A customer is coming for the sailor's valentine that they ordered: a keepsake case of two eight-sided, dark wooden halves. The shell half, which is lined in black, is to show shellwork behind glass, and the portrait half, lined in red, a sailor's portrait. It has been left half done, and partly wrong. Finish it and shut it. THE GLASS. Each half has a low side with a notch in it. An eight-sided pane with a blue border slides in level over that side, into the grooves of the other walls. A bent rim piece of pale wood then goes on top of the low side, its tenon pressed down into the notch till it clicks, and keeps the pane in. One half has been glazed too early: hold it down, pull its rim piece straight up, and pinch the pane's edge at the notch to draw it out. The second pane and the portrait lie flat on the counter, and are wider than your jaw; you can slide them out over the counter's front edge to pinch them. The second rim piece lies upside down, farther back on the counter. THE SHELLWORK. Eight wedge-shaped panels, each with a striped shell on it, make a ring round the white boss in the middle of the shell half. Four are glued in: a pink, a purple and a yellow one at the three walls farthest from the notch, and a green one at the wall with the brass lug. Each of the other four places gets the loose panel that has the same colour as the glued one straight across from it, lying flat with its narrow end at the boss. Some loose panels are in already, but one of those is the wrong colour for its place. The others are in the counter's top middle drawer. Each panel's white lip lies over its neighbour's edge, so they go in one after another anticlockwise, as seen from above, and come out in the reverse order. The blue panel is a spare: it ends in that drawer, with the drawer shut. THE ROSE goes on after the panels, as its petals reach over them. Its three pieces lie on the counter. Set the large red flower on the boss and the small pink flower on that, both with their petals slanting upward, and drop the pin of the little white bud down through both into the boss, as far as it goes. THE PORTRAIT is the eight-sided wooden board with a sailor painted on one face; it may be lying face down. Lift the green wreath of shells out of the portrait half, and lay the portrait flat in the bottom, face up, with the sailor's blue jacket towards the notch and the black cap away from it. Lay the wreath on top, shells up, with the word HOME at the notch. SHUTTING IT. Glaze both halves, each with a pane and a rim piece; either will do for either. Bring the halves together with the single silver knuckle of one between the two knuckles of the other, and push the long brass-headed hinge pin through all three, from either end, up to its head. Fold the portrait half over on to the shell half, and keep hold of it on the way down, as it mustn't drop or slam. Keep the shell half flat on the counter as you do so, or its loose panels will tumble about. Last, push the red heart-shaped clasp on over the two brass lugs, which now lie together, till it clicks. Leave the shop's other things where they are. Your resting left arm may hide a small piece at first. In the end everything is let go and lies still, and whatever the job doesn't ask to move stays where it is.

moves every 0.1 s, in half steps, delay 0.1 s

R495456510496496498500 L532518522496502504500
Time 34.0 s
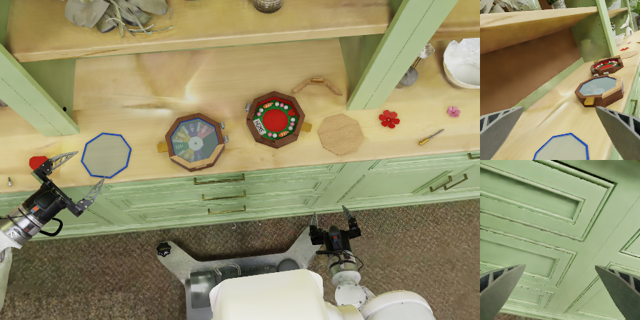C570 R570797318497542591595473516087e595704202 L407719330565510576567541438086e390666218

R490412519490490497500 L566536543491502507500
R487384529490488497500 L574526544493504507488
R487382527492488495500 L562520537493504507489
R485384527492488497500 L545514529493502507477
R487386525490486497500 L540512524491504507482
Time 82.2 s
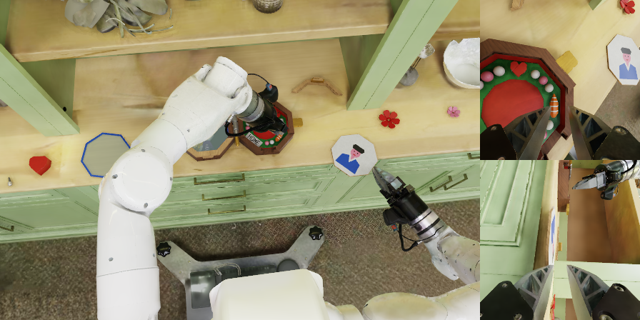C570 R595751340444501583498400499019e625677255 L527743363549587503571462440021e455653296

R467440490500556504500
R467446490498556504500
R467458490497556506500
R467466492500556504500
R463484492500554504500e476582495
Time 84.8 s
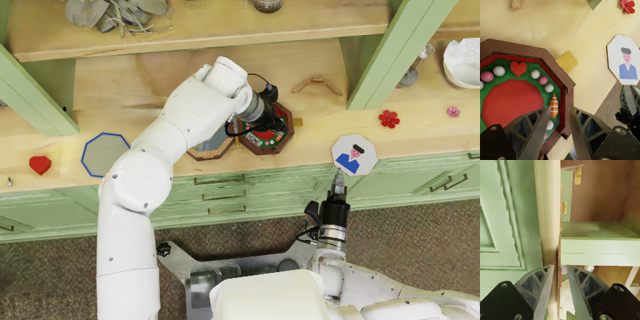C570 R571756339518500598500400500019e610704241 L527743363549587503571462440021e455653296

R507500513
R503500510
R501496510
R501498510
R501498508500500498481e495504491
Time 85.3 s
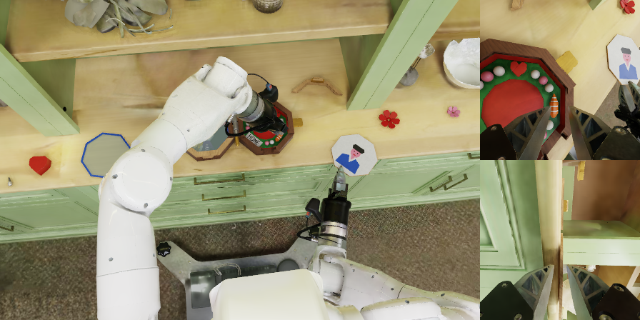C570 R573757341519501598500400501019e609704240 L527743363549587503571462440021e455653296

R502498504500500498481e495504489
R504500498500502500494
hold
hold
hold
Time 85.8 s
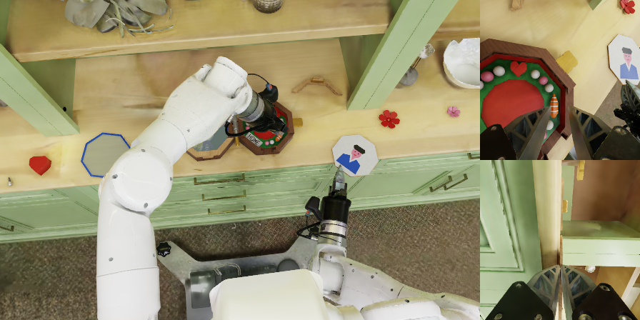C570 R573756342519500598500400500003e609705239 L527743363549587503571462440021e455653296

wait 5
L504504502
L508506503500502502500
L506512501
L502516500
L498514500
L498512500e510492501
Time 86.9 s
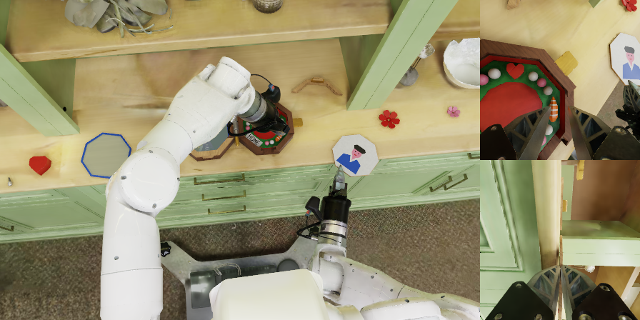C570 R573756342519500598500400500003e609705239 L528745363549587503570463439021e458654296

L500514500e512492501
L494510503
L498510504
L500512502
L498512498
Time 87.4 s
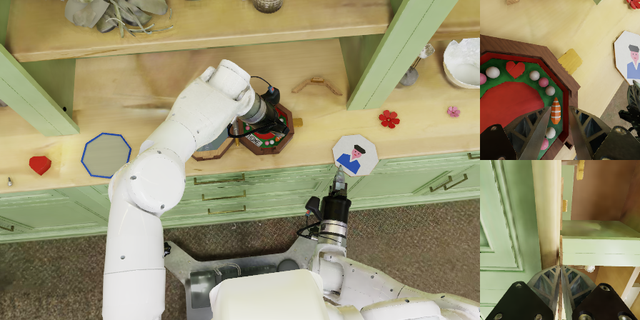C570 R573756342519500598500400500003e609705239 L528748363549587503570463439021e460654297

L498512500
L498516500e512498499
L498514500e512496499
L494508501
L498504504
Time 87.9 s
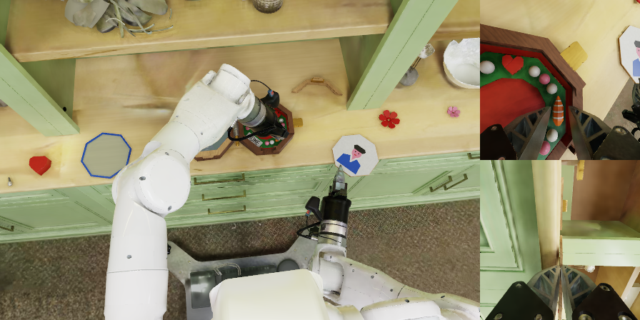C570 R573756342519500598500400500003e609705239 L528751363549587502570462439021e461655297

L500508504
L500510500
L498510498500500500479
L496510498500500500479
L496508498500500502488
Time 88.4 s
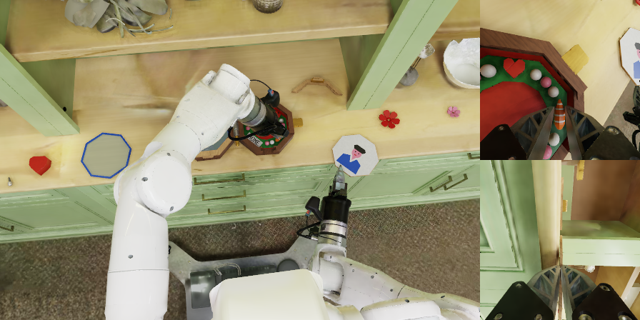C570 R573756342519500598500400500003e609705239 L529751364549587503570462439013e462655296

L496508498500500502488
L500500500500500500488
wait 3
L498490500
L498478498
L498470502
L498468502
L498464500
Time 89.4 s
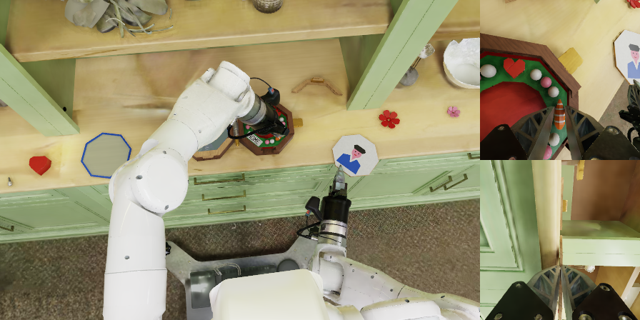C570 R573756342519500598500400500003e609704239 L529748363549587503570462439013e460652296

L498458500
R500470500 L498438502
R500438500e526474487 L500418504e497440494
R475432509500490502498e530468497 L489418505502494500490e485432488
R450444515500480502498 L476432501502488502490
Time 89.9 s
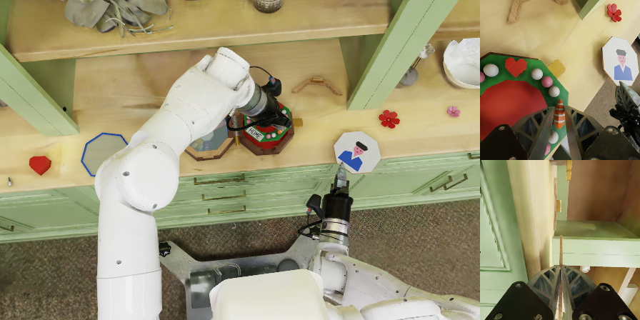C570 R572749342518500598499400501003e612702239 L528734363550587503570462440012e456642295

R417458523500466500498 L438458495500470500490
R394470531502458500498 L410478492500452500490
R386484534502456500498 L391490484498446500490
R386492534500454500498 L392492480498446500490
R390496534500454500498 L393494482498446500490
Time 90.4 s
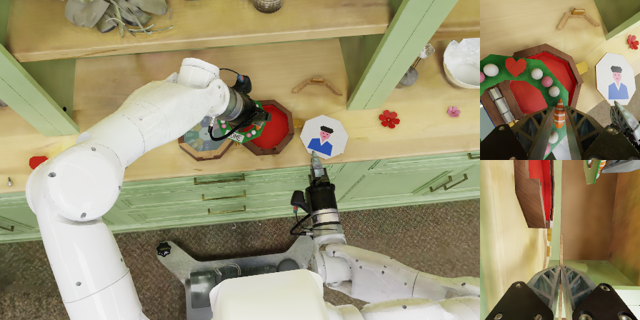C570 R548742348485501599500400501003e616696248 L510726362545587521587463468012e438628288

R392494534502456500498e492498539 L399494481498450500490
R390494534502456500498e486502537 L417494485500458500490
R391494536502456500498 L433494489500466500490e438508463
R431504527502472500498 L457496491498478500490e448522474
R468520517502488500498 L476496495498486496490
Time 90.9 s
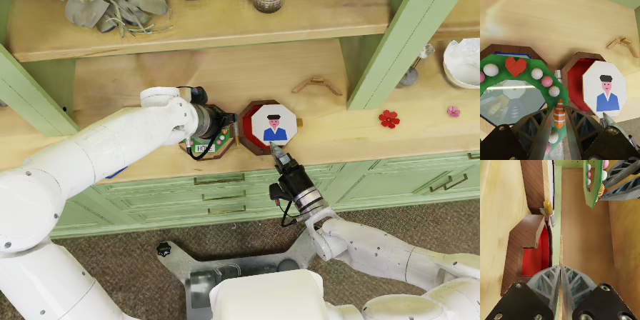C570 R520742356449500586500400500003e613695258 L488725359533588536593464503012e422622277

R488520503 L492498497500494498490
R496506502
hold
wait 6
R494504501496500500498
R490508503494502499498
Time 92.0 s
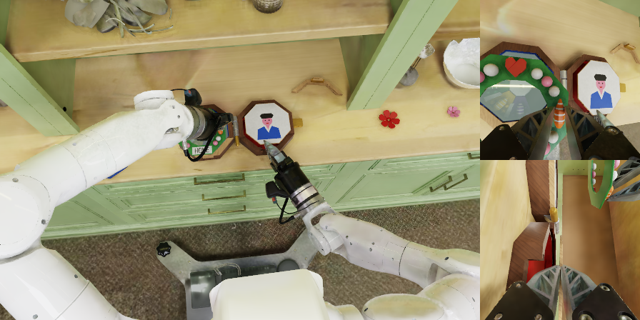C570 R517744357446500584500400500003e611697260 L486725358532587537592463507012e419624275

R490504503
R496504502494502499498
R502508500492502499498
R502506500492500499498
R504510502490500499498
